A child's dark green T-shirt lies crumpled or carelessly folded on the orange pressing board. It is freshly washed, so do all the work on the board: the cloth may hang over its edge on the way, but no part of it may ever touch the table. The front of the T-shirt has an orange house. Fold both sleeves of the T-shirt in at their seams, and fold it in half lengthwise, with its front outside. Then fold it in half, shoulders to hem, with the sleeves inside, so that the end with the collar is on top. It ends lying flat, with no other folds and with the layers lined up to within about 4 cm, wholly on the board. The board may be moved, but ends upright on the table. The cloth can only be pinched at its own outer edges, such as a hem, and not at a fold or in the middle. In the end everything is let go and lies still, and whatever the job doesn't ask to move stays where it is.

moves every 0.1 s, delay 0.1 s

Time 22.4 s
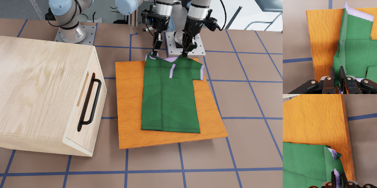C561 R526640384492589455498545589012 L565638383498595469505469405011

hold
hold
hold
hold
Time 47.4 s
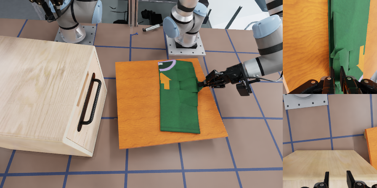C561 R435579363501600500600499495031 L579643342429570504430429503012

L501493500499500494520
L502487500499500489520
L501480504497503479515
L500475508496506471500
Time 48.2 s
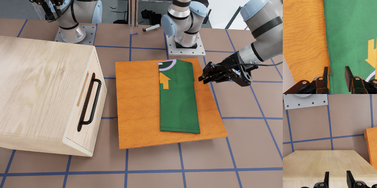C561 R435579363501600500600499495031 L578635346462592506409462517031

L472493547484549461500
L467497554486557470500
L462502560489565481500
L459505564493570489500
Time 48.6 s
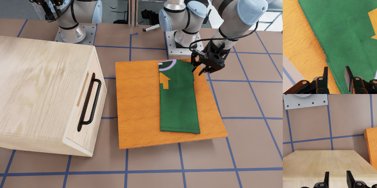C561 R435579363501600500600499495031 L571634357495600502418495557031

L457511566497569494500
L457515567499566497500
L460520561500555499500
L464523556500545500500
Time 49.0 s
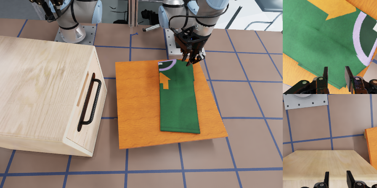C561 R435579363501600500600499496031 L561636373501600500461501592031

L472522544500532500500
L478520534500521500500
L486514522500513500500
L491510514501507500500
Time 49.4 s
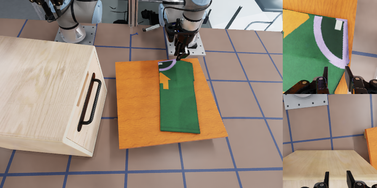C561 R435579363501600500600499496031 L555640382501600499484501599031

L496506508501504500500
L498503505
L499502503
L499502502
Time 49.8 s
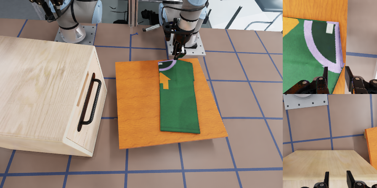C561 R435579363501600500600499496031 L553642384501600500488500599031

L499502502
hold
hold
hold
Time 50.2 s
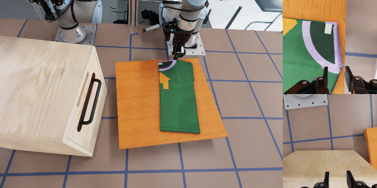C561 R435579363501600500600499496031 L553642385501600500489500599031

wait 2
L493506500500495500500
L486513500499491501500
L482518500499490501500
L481521500499489501500
L486518500500492500500
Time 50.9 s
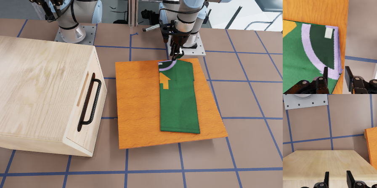C561 R435579363501600500600499496031 L550645385500600500484500599031

L491515500500495500500
L495510500500497500500
L497506500
L499503500
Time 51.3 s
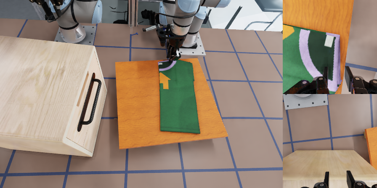C561 R435579363501600500600499496031 L548649385500600500478500598031

hold
hold
hold
L500500499500500500469
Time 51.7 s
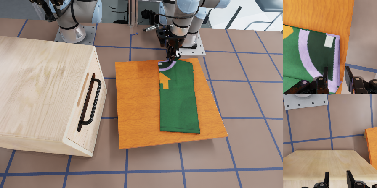C561 R435579363501600500600499496031 L547649385500600500478500598031

L500500499500500500469
L500500499500500500469
hold
L500500499500500500480
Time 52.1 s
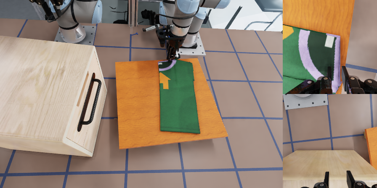C561 R435579363501600500600499496031 L547649385500600500478500598016

L500499500500500500489
L500499500500500500489
L500499500500500500489
hold
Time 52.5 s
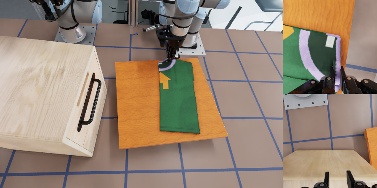C561 R435579363501600500600499496031 L547649385500600500478500598012

L500494499500500499490
L500488498500500498490
L500473495500501495490
L500460492500502493490
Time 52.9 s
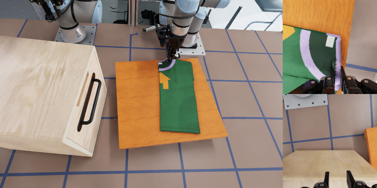C561 R435579363501600500600499496031 L547647385501600500478500598012

L499443488500503490490
L499430484501504489490
L498422476501506488490
L498418469501507487490
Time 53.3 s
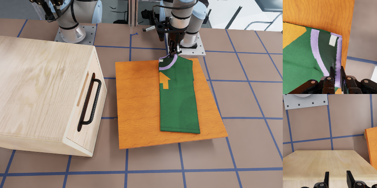C561 R435579363501600500600499496031 L547633381509600501481501598012

L497418457501509487490
L497419448502510488490
L496426437503510489490
L495432428505511491490
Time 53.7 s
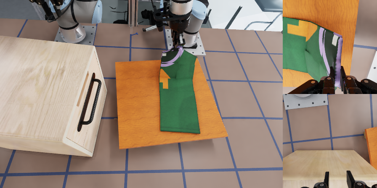C561 R435579363501600500600499496031 L547614371519598501488502599012

L494444418508511492490
L494453411510511494490
L494467406513511495490
L494478402514510496490
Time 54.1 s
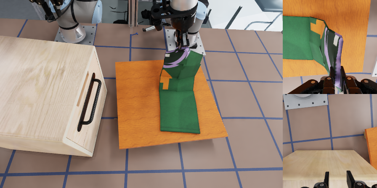C561 R435579363501600500600499496031 L545600351525597505497495600012

L495495401516509497490
L495508401516508498490
L495526407516506499490
L496540413516504499490
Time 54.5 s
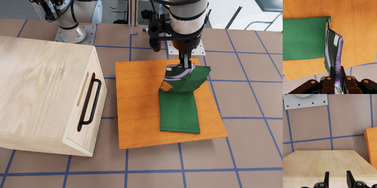C561 R435579363501600500600499496031 L544598327528595516504483598012

L496557424516501499490
L497569432516499499490
L497577440517498499490
L497580444518499499490
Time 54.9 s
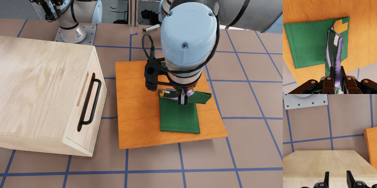C561 R435579363501600500600499496031 L543609311529592526505471596012

L497577448520501500490
L498572451522504501490
L498560457521506503490
L499550463521508504490
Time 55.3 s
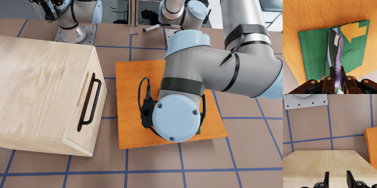C561 R435579363501600500600499496031 L542629296529586542506454589012

L499538472516507504490
L500528480513506504490
L500519488508504503490
L500512493505502502490
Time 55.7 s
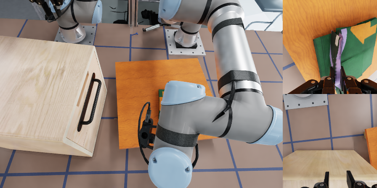C561 R435579363501600500600499496031 L542637290529581551513444582012

L500507497503501501490
L501505498
L501503499
L501503499
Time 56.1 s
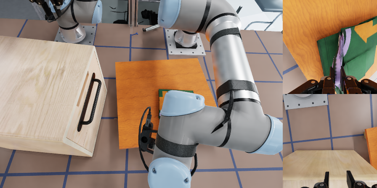C561 R435579363501600500600499496031 L542638289529580553514442580012

L501502500
hold
hold
hold
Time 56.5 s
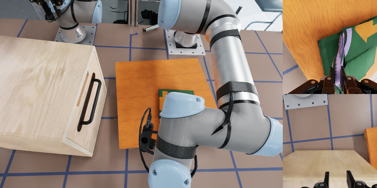C561 R435579363501600500600499496031 L542639289529580553514442580012

hold
hold
hold
hold
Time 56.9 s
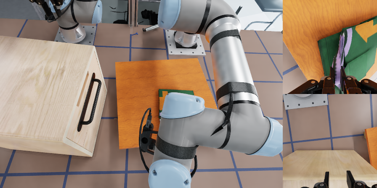C561 R435579363501600500600499496031 L542639289529580553514441580012

hold
hold
hold
L499498499499500501519
L499497499499500501519
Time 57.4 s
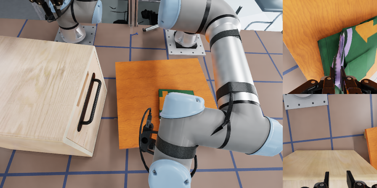C561 R435579363501600500600499496031 L542639289529580553514442580012

L499492499495500503519
L500486498492500505519
L507475500482500510515
L515466502474500514500
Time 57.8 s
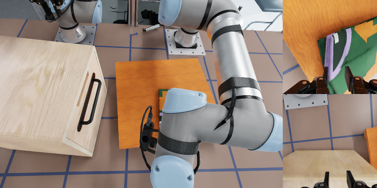C561 R435579363501600500600499496031 L542637289526583549516446583031

L532459510466500519500
L547454517460500522500
L565452525461500521500
L578451532464500519500
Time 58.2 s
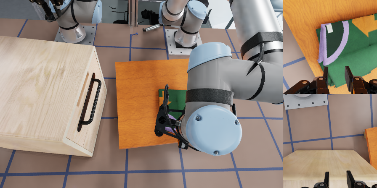C561 R435579363501600500600499496031 L550626290512597523522475594031

L586450537474501514500
L591450540482501509500
L593451541490501505500
L594451540495500502500
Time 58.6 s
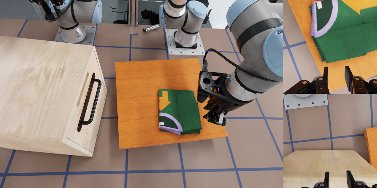C561 R435579363501600500600499496031 L568615298501600503523497597031

L591453539
L588454538
L578459534
L569464531
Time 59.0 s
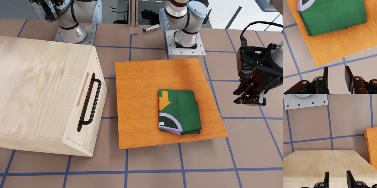C561 R435579363501600500600499496031 L590603307500600500523500597031

L554472524
L542478518
L527486511
L516491506
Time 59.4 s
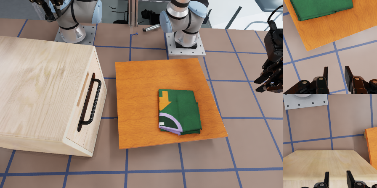C561 R435579363501600500600499496031 L604596313500600500523500597031

L509495503
L505498501
L503499501
hold
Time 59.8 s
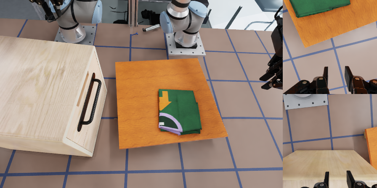C561 R435579363501600500600499496031 L607594315500600500523500597031

hold
hold
hold
hold
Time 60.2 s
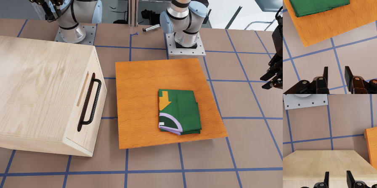C561 R435579363501600500600499496031 L607594315500600500523500597031

hold
hold
hold
hold
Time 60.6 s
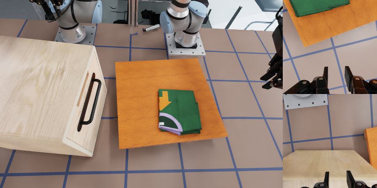C561 R435579363501600500600499496031 L607594315500600500523500597031

hold
hold
hold
hold
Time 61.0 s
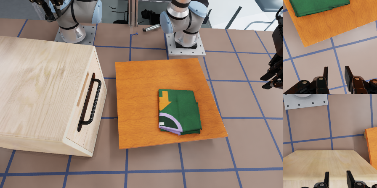C561 R435579363501600500600499496031 L607594315500600500523500597031

hold
hold
hold
hold
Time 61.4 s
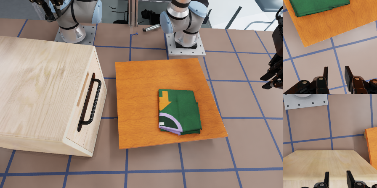C561 R435579363501600500600499496031 L607594315500600500523500597031

done
